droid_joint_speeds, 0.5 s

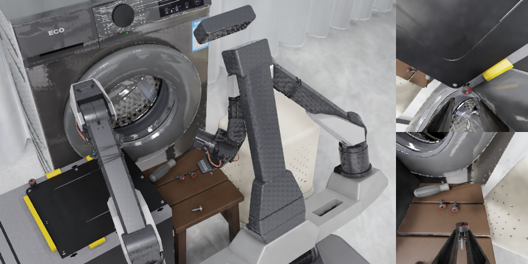R joints 53 133 -54 -26 -39 41, 277 -53 339, 47 -2 -88, -3 -100 1, 4. L joints -12 118 -75 -6 -16 -147, 475 189 432, 40 -41 -82, 72 70 1, 27. Camera -581 575 1467, 61 -42 -67, -56 -83 0

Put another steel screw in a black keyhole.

[0.05, -0.17, 0.46, -0.80, 0.25, -1.14, 1.00, 0.10, -0.36, 0.81, -0.62, -0.57, 0.81, 0.69]
